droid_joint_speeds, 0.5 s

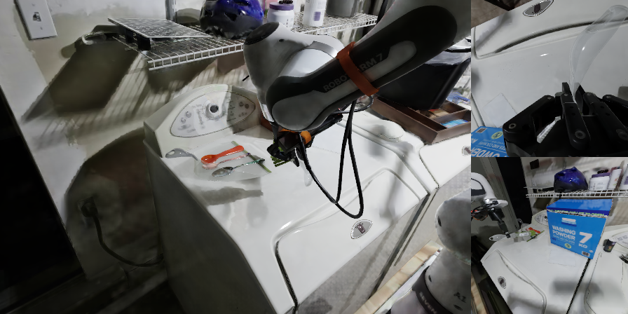R joints -17 -18 33 -145 -16 120 35, 393 28 118, -8 -41 -91, 18 89 -41, 9. Camera 5 511 539, 66 -48 -57, -57 -82 3

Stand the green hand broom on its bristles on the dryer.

[0.15, 0.48, 0.34, 0.45, -0.44, -0.69, 0.07, 1.00]
